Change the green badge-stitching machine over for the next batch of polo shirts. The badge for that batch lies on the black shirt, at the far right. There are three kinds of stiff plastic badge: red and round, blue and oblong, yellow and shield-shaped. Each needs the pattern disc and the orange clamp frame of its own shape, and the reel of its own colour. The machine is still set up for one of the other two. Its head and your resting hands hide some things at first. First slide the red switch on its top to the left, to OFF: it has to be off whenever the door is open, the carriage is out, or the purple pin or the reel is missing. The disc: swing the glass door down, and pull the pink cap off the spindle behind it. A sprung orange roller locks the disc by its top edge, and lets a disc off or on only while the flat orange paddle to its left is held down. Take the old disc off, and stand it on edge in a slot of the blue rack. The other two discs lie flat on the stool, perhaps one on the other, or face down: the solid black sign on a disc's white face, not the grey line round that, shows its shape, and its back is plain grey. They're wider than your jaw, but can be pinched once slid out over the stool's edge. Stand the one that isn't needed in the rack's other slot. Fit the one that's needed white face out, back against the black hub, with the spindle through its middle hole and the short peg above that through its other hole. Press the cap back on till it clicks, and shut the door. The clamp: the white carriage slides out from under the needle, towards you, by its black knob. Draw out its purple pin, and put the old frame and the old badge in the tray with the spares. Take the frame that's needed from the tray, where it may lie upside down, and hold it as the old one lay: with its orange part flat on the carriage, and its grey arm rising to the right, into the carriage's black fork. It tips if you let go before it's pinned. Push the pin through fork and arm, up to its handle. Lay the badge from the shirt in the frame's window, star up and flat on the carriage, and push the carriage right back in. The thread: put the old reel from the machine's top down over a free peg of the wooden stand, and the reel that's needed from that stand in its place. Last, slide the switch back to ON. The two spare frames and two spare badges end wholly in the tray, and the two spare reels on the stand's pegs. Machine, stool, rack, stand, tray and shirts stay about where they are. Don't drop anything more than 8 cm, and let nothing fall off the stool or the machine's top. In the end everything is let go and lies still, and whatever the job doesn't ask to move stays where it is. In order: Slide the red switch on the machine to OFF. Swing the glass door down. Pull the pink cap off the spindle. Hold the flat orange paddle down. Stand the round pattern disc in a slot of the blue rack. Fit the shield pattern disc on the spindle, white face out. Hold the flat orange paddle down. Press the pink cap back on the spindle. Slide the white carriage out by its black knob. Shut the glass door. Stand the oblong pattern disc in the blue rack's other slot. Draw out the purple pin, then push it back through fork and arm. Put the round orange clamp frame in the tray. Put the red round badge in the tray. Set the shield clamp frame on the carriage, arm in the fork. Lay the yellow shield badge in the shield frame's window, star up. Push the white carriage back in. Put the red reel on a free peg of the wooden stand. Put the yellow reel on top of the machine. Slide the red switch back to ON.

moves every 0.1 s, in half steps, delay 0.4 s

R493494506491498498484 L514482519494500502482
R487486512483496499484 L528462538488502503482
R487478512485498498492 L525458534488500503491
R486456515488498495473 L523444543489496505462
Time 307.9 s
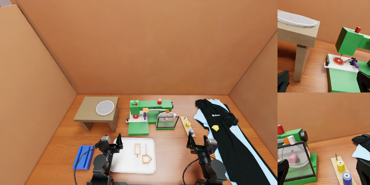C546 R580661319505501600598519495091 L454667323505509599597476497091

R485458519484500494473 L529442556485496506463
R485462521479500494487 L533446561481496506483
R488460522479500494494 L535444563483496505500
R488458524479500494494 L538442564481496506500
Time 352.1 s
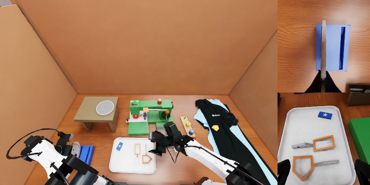C546 R510682313422562509512500599087 L392674299500597525600500500004

L501492502502500506497
L501492502502500506497
L499494502
hold
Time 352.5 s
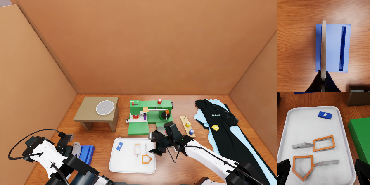C546 R510682313422562509512500599087 L392675299499597526600501500004

hold
hold
hold
hold
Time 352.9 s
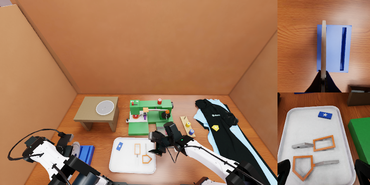C546 R510682313422562509512500599087 L392674299497596527600503501004

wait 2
L500510500499502496497
L500520500498502492497
L500526500495502491497
L498530501494502487497
L498526501495500489497
L498518501498500492497
L498518499499500498497
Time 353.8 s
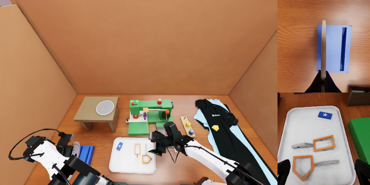C546 R510682313422562509512500599087 L392675299497597526600503500004

L498524499501500502497
L501522498
L501518496
L499514498502500501497
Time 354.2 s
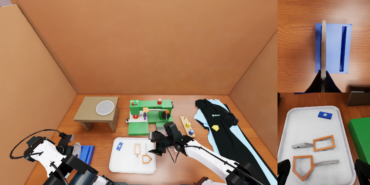C546 R510682313422562509512500599087 L392677300500597525600500500004

L499516498
L499514498
L499508498
L499504498
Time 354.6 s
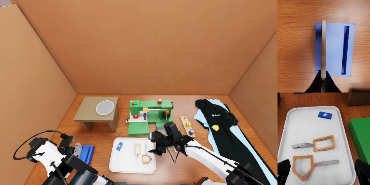C546 R510682313422562509512500599087 L391681300499597525600501500004

hold
hold
hold
L499500498502500499527
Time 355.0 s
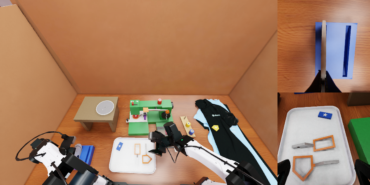C546 R510682313422562509512500599087 L392683300499597525600501500004

L499500498502502499527
L500500500502502499516
hold
L494464493501500504500
L486426489502500508500
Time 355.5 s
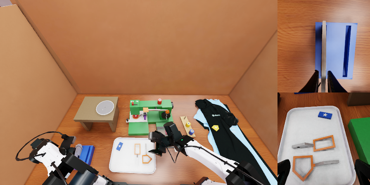C546 R510682313422562509512500599087 L392683300499597525600501500022

L488408501506504513500
L489408520509510518500
L507430544511518518500
L515446566514524521500
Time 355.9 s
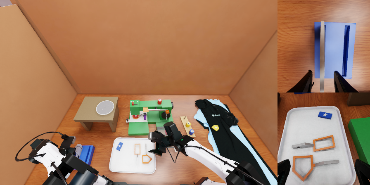C546 R510682313422562509512500599087 L392682299500597525600500500030

L516460562511522518500
L517458564514520519500
L516454568514520521500
L518454570514520521500
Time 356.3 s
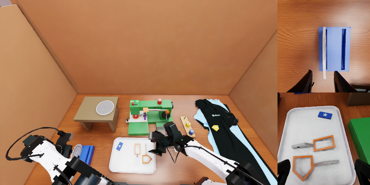C546 R510682313422562509512500599087 L392670301494595529600507495030

L521452571514520521500
L520452575514520521500
L518454568514518519500
L518456568513518521500
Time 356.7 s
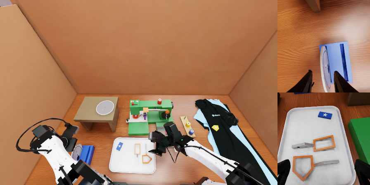C546 R510682313422562509512500599087 L396665312489592537597518482030

L518456574513518523500
L516460568512516519500
L516460568512516519500
L516464575513518521500
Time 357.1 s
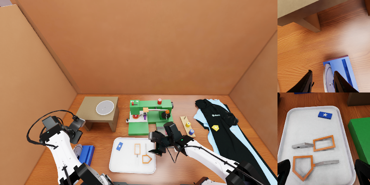C546 R510682313422562509512500599087 L400661323487588546591529471030

L514470569510516520500
L516474570508518521500
L518474576509520522500
L515474571508518521500
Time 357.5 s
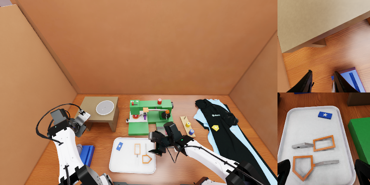C546 R510682313422562509512500599087 L404656335484582555583541462030

L516476570509520522500
L516474577511522524500
L516478570509520522500
L519478572509520522500
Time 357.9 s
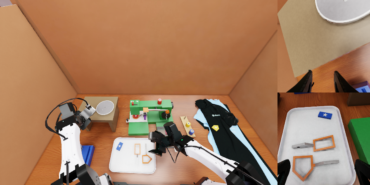C546 R510682313422562509512500599087 L409652346484576562574551456030

L521478579511522524500
L519480572511520522500
L521484573509520522500
L525482578510522526500
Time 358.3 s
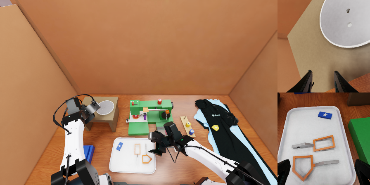C546 R510682313422562509512500599087 L412650357485570569563561452030

L524482574511520524500
L526486574509520522500
L526486580511522524500
L526486574511520522500
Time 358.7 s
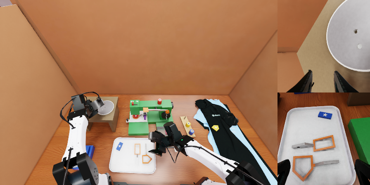C546 R510682313422562509512500599087 L416647368487564576550571450030

L528492575511522522500
L534490582511524524500
L533490576511522522500
L537496577511524522500
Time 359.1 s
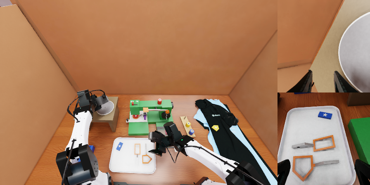C546 R510682313422562509512500599087 L421645379490557582535579450030

L539494582513526523500
L537496575511524522500
L539502568508524519500
L536500566509522518500
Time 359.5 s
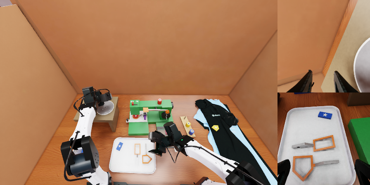C546 R510682313422562509512500599087 L425645390494551586521585452030

L530514545506518513500
L525532522500512508500
L521542506495508506500
L519554501492506502500
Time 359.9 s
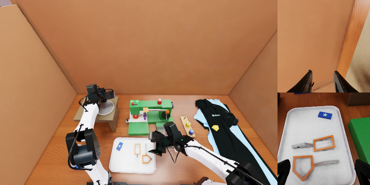C546 R510682313422562509512500599087 L429645400499545589506589455030

L517548501492504500500
L512536499494502500500
L509528495
L506528492
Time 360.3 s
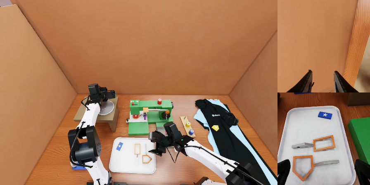C546 R510682313422562509512500599087 L431647403502543590499590457030

L504520491500500500500
L499510490
L497504488
L500492492
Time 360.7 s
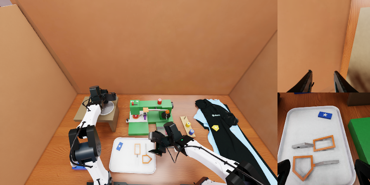C546 R510682313422562509512500599087 L432652402503545589499589455030

L503484495
L501484498
L499486498
L499486498
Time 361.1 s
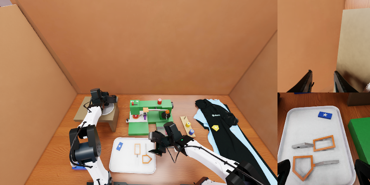C546 R510682313422562509512500599087 L432656400504546588498589454030

L499488498
L499488498
L500492500
hold
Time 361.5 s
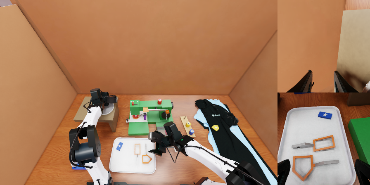C546 R510682313422562509512500599087 L432656400504546589498589454030

hold
hold
L499508498
L499516496
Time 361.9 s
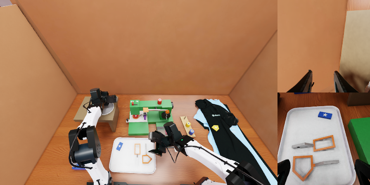C546 R510682313422562509512500599087 L432654400504545589498589455030

L498524494
L500528494
L500524494
L500522492
L499518490
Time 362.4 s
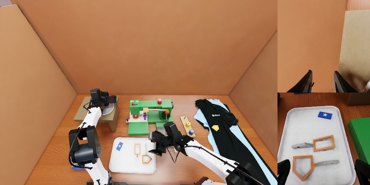C546 R510682313422562509512500599087 L432655400504544590498590456030

L499520488
L497522484
L496524480
L495524476
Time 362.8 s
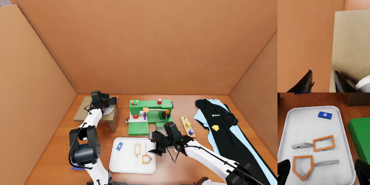C546 R510682313422562509512500599087 L433658399504544590498590457030

L495526474
L495526483
L495526489494498500500
L496526495494498500500
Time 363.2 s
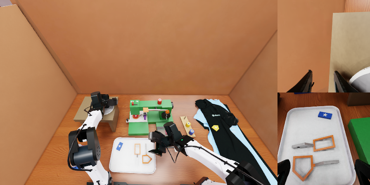C546 R510682313422562509512500599087 L433658396503542591498591458030

L496526495494498500500
L496526495494498500500
L496526495494498500500
L496526495492498500500
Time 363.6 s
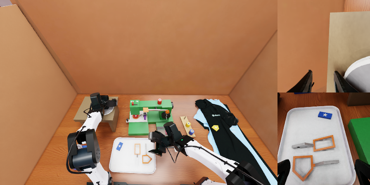C546 R510682313422562509512500599087 L433657394503542591498591458030

L497526497492498500500
L500514500487500500500
L502502501481500499500
L504484507477500500500
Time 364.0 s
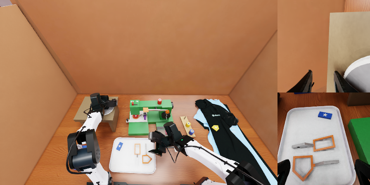C546 R510682313422562509512500599087 L433657394503541591498591459030

L501472512480500502500
L500468521487500504500
L497464526495502504500
L501464525493502504500
L503468524487502504500
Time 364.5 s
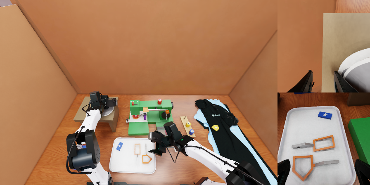C546 R510682313422562509512500599087 L433658392503553585499585447029

L503470524481502506500
L505472526476504505500
L508474527474504505500
L508478529474504505500
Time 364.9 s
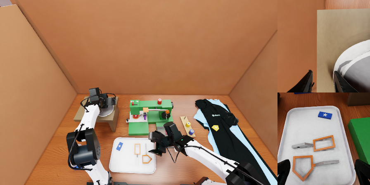C546 R510682313422562509512500599087 L432658391502565576500576435029

L508478529481504506500
L508478529485504506500
L510478528497504505500
L511478530507504504500
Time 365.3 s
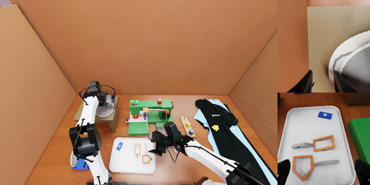C546 R510682313422562509512500599087 L431659390502581559500559419029

L513480523509506504500
L513480523509506502500
L513480523509506502500
L514482521509504502500
